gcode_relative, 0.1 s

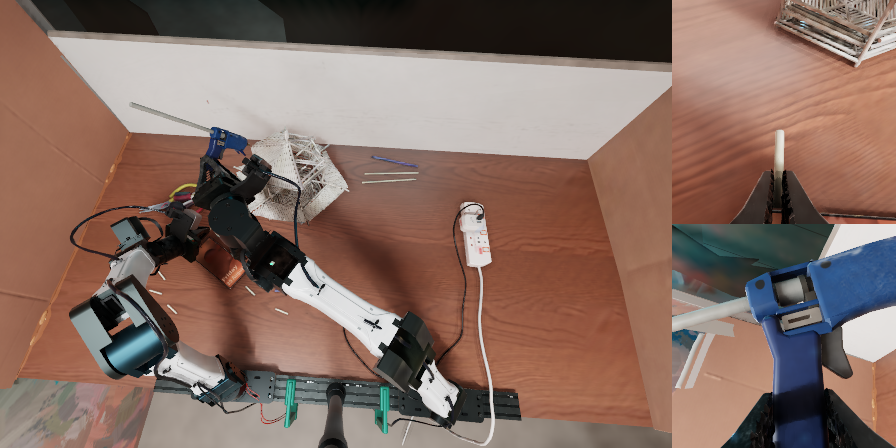R 390 268 411, 84 54 4, 24 -30 -92, 23. L 378 395 91, 67 -43 -60, -50 -86 6, 3. Camera 66 9 914, 40 3 -92, 7 -100 0

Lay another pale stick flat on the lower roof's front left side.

T1 G91 G1 X0.0 Y0.0 Z0.0 A0.0 B0.0 C0.0 S0.0
T2 G91 G1 X9.8 Y-7.8 Z8.0 A-0.8 B-0.4 C-3.3 S0.0
